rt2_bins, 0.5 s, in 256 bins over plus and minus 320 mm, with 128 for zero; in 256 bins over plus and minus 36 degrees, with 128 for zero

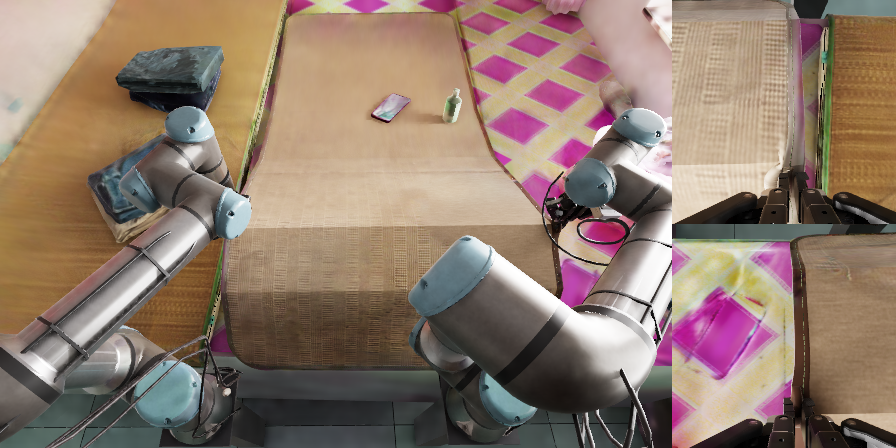R 367 -529 257, 1 -1 -100, 2 100 -1, 9. L 387 258 258, 1 0 -100, 2 100 0, 8. Camera -141 -6 1053, 54 1 -84, -1 -100 -1

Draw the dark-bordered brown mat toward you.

0 126 128 129 128 128 128 254 126 128 129 128 128 128 255
